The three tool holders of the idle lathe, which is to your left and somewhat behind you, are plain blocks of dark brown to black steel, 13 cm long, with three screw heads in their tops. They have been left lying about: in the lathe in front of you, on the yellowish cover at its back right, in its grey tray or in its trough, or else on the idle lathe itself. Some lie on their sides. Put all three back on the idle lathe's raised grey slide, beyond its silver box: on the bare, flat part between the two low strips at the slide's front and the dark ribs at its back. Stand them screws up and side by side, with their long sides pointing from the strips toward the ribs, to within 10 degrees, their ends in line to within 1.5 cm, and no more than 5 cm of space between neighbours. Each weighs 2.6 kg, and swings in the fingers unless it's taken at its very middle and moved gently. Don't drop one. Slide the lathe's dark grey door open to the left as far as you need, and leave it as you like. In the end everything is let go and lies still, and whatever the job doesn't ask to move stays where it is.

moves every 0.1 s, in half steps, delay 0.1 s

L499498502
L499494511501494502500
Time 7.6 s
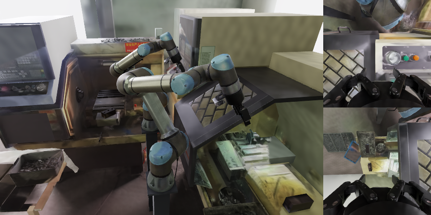C528 R590620448547588506489499599088 L540620613547588506487500599087

L496488524501488502500
L496480538501480504500
L494474552501476504500
L492470562501472504500
L489468572499468504500
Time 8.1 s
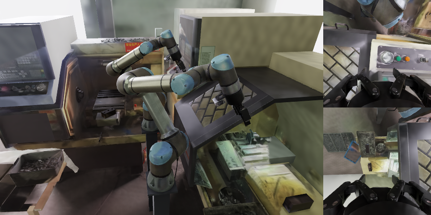C528 R590620448547588506489499599088 L539617620544589512475499597087

L483466581500464506500
L480464591498460507500
L476464600500460506500
L469466606497458505500
L462468610497458505500
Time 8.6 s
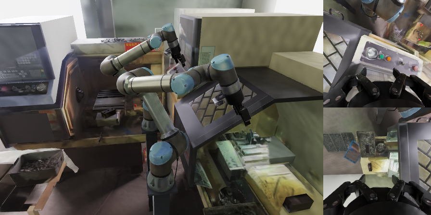C528 R590620448547588506489499599088 L534609640534591523448498585087

L452472613495458505500
L446476613497460505500
L439478610497462503500
L435482603497464503500
L435484595497468503500
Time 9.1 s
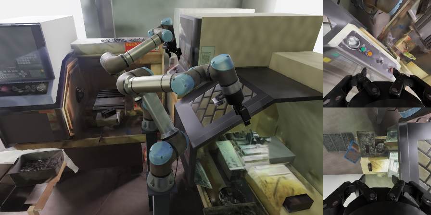C528 R590620448547588506489499599088 L523603665522593530424498565087

L437488580497472503500
L445492565498478501500
L455494548498484501500
L473496530500490500500
L487496514
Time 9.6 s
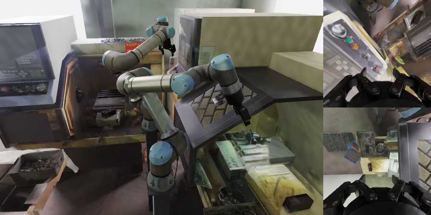C528 R590620448547588506489499599088 L510601681515594531413498549087

L497500503
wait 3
L496502507
L486508523498494501500
L467518546496488501500
L445530569495480504500
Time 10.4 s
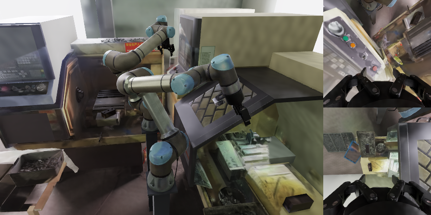C528 R590620448547588506489499599088 L508602684514594532411498546087

L419540589495474504500
L391552601493468504500
L360562607491464505500
L331572607490462503500
L301582599490460503500
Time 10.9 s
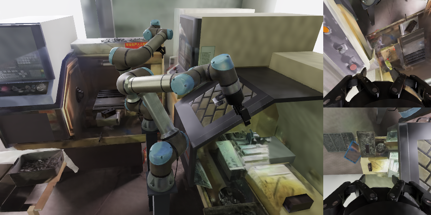C528 R590620448547588506489499599088 L484613705504596528403497525087

L276592583490460501500
L255598560487458499500
L246602533489460497500
L244604507491460496500
L254602481493462496500
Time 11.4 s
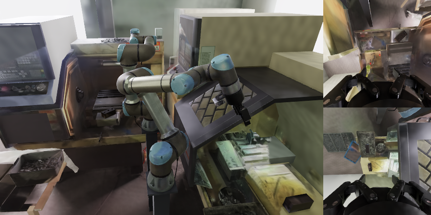C528 R590620448547588506489499599088 L432634720496598520400498493087

L271596462493466496500
L301586447493470496500
L336572446495476495500
L378556451497482497500
L425534469499490498500
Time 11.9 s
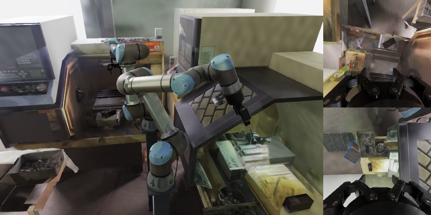C528 R590620448547588506489499599088 L385654710495599513405500469087

L469516486
L493506498
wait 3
L500506500
L495518497498506501500
L488536493496516501500
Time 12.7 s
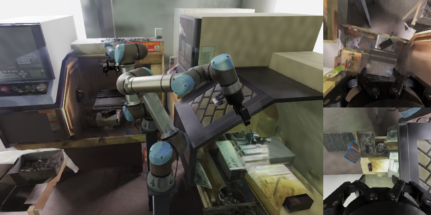C528 R590620448547588506489499599088 L379658708495599513406500467087

L480556489494526502500
L477572484495532504500
L475586478493538504500
L472596473493544504500
L470606467492548502500
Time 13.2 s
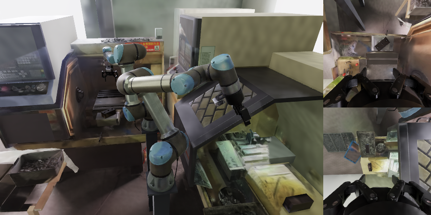C528 R590620448547588506489499599088 L374672704496599510401497489087

L472612460492552502500
L477614454492552500500
L480612450490554501500
L481608445492552500500
L484604444492552500500
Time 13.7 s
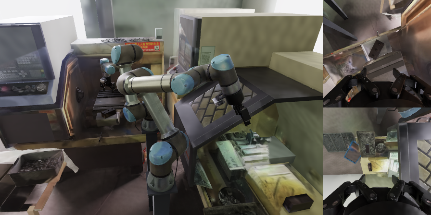C528 R590620448547588506489499599088 L369697695498600505405497530087

L489596445494546500500
L494586450494542500500
L495574454496538499500
L497560459495532497500
L497544468498524499500
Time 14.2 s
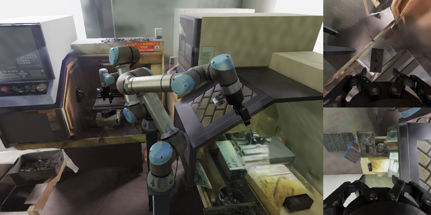C528 R590620448547588506489499599088 L367717684499600501420499561087

L500526479498514499500
L500512492500506500500
L499504498
hold
hold
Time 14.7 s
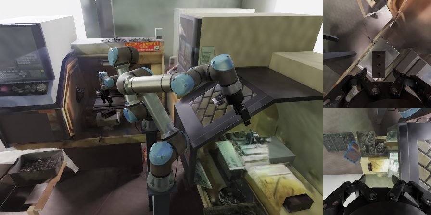C528 R590620448547588506489499599088 L367721680500600500426500567087

hold
L500512500
L500522500
L501530502
L501528502500498500500
L501530504
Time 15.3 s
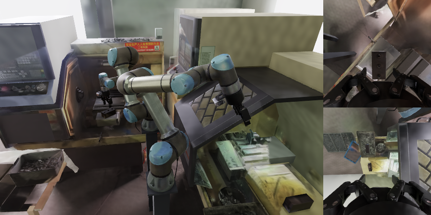C528 R590620448547588506489499599088 L366726680500600500426500567087

L501530504
L501530504
L501528502
L501528502
L501530502
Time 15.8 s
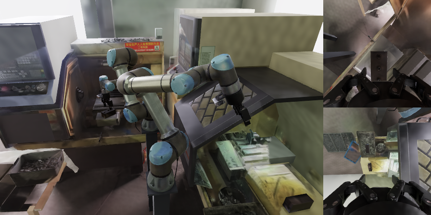C528 R590620448547588506489499599088 L366731681500600500425500567087

L501530502
L502530501
L502530501
L502530501
L501530502
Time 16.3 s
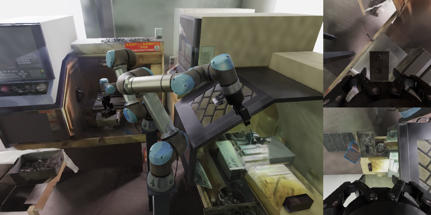C528 R590620448547588506489499599088 L367738681500600500425500567087

L500528500
L500530500
L500530500
L500526500
L500520500
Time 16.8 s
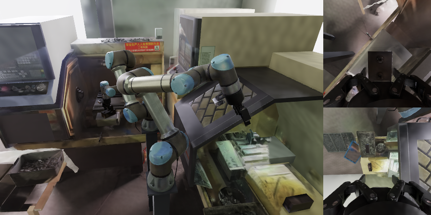C528 R590620448547588506489499599088 L367745681500600500425500567087

L500510500
L500504500
L500500500500498500460
L500498500500498500460
L500498500500498500460
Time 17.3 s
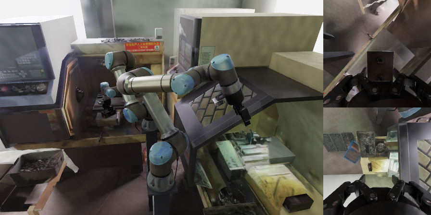C528 R590620448547588506489499599088 L367747681500600500425500566079

L500498500500500500460
L501498502500500500460
L501498502500500500460
L501498502500500500460
L499496502
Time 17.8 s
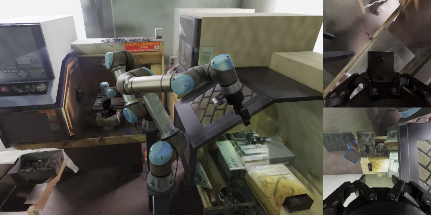C528 R590620448547588506489499599088 L367747681500600500425500566065

L499490502
L499484502
L499470502
L497462503
L497448503
L497440503
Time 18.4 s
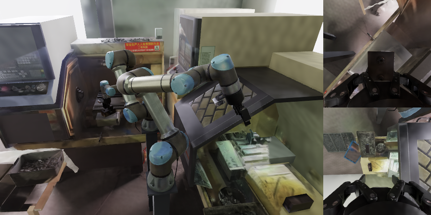C528 R590620448547588506489499599088 L367741680501600499425501566065

L497436505
L497438505
L497450505
L495458505
L497476505
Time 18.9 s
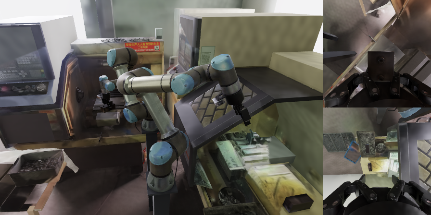C528 R590620448547588506489499599088 L367730680501600499425501566065

L497486505
L497494503
L497496503
L497496503
L497496503
L497496503
L497496503
L496496509501498502490
L494496524501492502490
L493498550501486502490
L492502575502478499490
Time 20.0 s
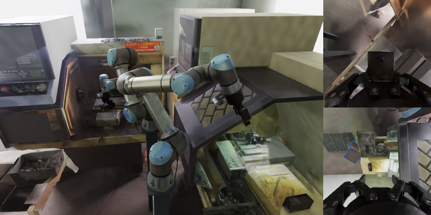C528 R590620448547588506489499599088 L367728683500600499423501564065

L491504596502472499490
L494504612502466499490
L499506625501462502490
L506508633501458502490
L512510640501456502490
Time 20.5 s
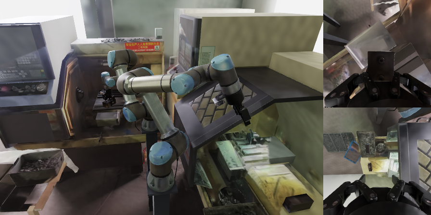C528 R590620448547588506489499599088 L366730705500600500410501543065

L516510641500456500490
L523512641500456500490
L527512634502456499490
L533514626502458499490
L535512613502462499490
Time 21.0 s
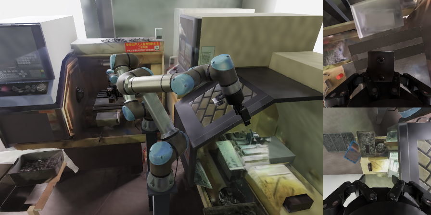C528 R590620448547588506489499599088 L371733736500600499400500510065

L534512599500468500490
L530510579501472502490
L523506560501480502490
L515502537501486502490
L505498519
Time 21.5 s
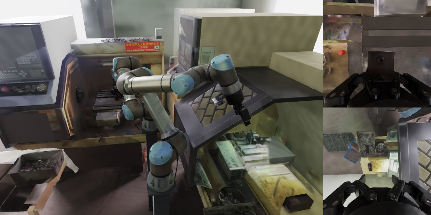C528 R590620448547588506489499599088 L378735754500600499401500487065

L500498506
L497498503
L497498505
L497498505
L499496504
L499496502
L499496502
L499496502
L497500503
L497502503
L497506505
L499508504
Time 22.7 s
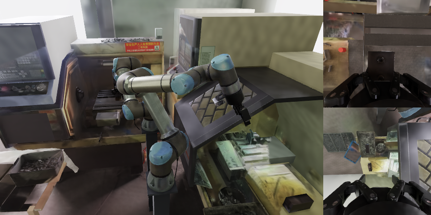C528 R590620448547588506489499599088 L378736755500600499401500485065

L499508502
L499508502
L499508502
L497510503
L497508503
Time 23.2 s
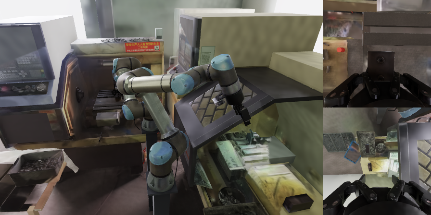C528 R590620448547588506489499599088 L378739755500600499401500485065

L499510502
L499506502
L499506502
L497504505
L497504505
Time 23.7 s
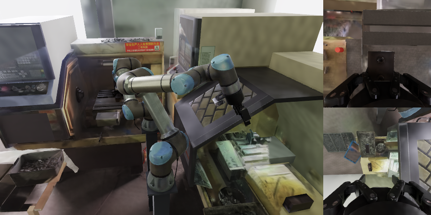C528 R590620448547588506489499599088 L378741755500600499401500485065

L497504505
L497502505
L497502505
L499502502
L499504502
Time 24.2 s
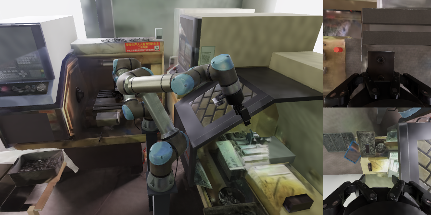C528 R590620448547588506489499599088 L378742755500600499401500485065

L499504502
L497504505
L497504503
L497504505
L497502505
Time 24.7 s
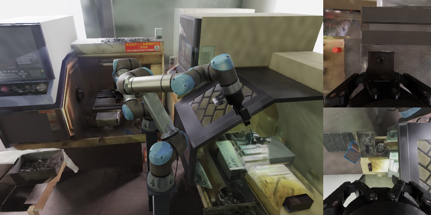C528 R590620448547588506489499599088 L378744755500600499401500485065

L499504504
L499504502
L499504502
L498506501
L498508501
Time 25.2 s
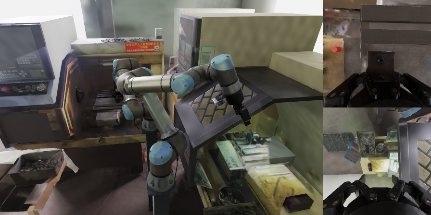C528 R590620448547588506489499599088 L378744756500600500401500485065

L500508500
L500510500
L499512498
L499512498
L501514498
L501516496
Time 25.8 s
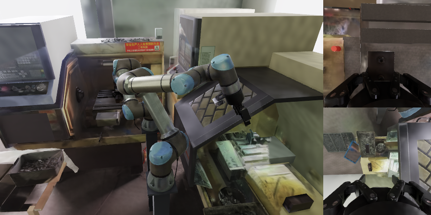C528 R590620448547588506489499599088 L378744757500600500401500485065

L501516496
L500500500500500500490
L500500500
hold
hold
hold
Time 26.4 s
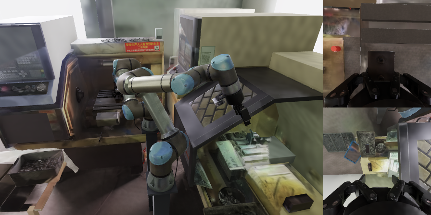C528 R590620448547588506489499599088 L378744756500600501401500485065

hold
L500500500500500500518
L500500500500500500518
L500500500500500500518
L500500500500500500513
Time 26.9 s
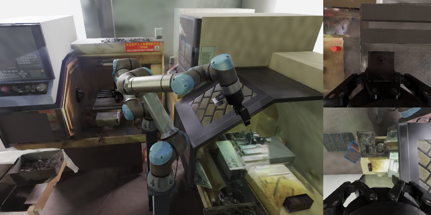C528 R590620448547588506489499599088 L378744756499600501401500485076

hold
hold
L500482500
L500466500
L500432500
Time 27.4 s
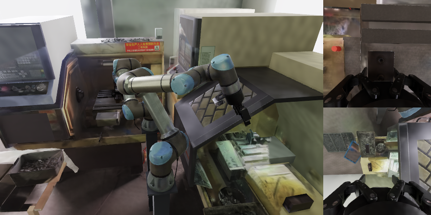C528 R590620448547588506489499599088 L378742756500600501401500485083

L500412500
L500394500
L500394500
L499404502
L499416502
